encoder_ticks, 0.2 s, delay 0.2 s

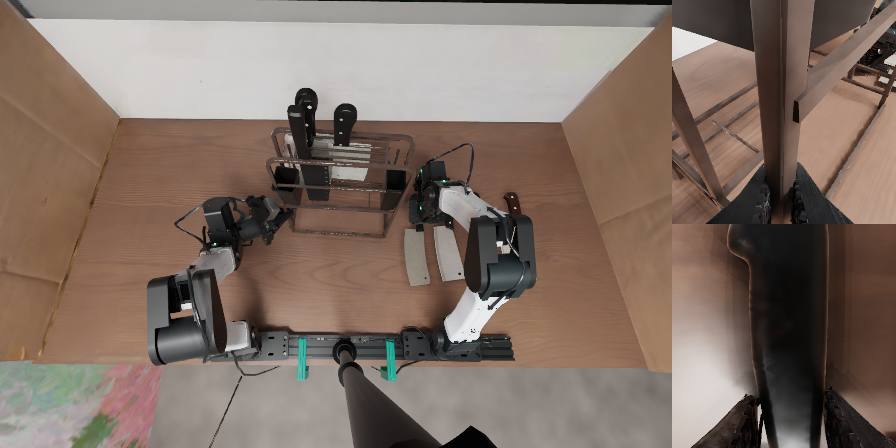R joints 4 111 67 -37 0 3, 374 -232 19, 16 0 -99, 1 -100 0, 28. L joints 9 87 29 23 64 31, 334 156 141, 52 -82 -26, -84 -54 0, 11. Camera -8 39 895, 38 -1 -93, 0 -100 1
2098,3306,2811,1631,2049,2079,28,2152,3042,2382,2315,2777,2400,11

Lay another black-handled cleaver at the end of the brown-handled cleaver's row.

2096,3309,2806,1634,2047,2077,0,2153,3045,2379,2317,2777,2396,0
